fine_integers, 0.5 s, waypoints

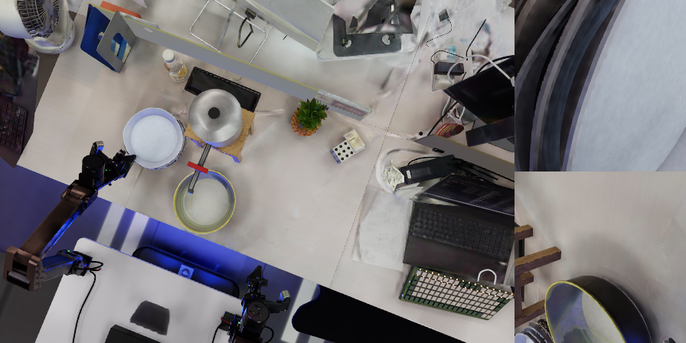R 218 -273 224, 68 14 -71, -70 -14 -70, 60. L 405 242 91, 64 -26 -72, 67 -27 70, 5. Camera 426 -190 1514, 6 2 -100, 36 -93 0
21799,-27283,22373,-19123,15571,-6322,5986,40515,24181,9057,20291,13655,5494,544

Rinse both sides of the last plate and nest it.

21800,-27283,22371,-19118,15558,-6294,6046,38176,24977,11581,20294,13652,5488,1267
